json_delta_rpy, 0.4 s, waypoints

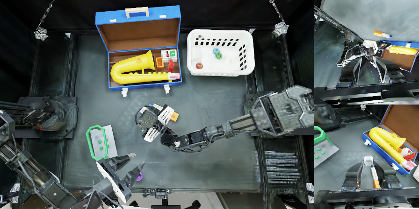R 8 59 95, 61 59 -53, 77 -61 20, 27. L -176 73 210, 52 -71 -46, 59 70 -41, 36. Camera -136 -5 860, 22 2 -98, -1 -100 -2

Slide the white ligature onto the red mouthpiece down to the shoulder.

{"right": {"position": {"x": 70.2, "y": -36.5, "z": 40.8}, "rotation": {"roll": -20.7, "pitch": 10.2, "yaw": 11.2}, "grip": 0.00}, "left": {"position": {"x": 0.3, "y": -0.1, "z": -0.1}, "grip": 0.61}}
